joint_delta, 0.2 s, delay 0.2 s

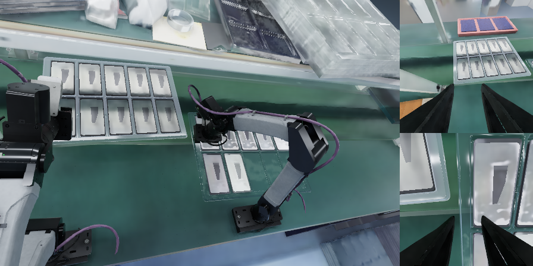R joints 31 105 62 -34 9 32, 321 -168 47, 26 -3 -96, -4 -100 2, 44. L joints -5 46 52 -44 -1 0, 265 312 281, 80 -5 -60, -6 -100 0, 45. Camera -114 212 825, 47 -39 -79, -20 -92 33

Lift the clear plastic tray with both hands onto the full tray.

R460448459496493457501 L296522459546309348499
